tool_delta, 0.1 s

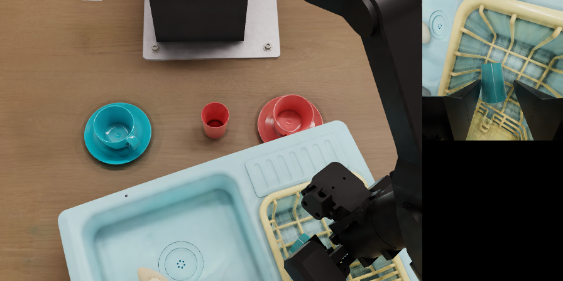R 142 705 121, -34 94 -4, 73 29 62, 49. Camera 787, 0 93 36, 100 0 0

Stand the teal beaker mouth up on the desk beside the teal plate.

R500498501500500501501
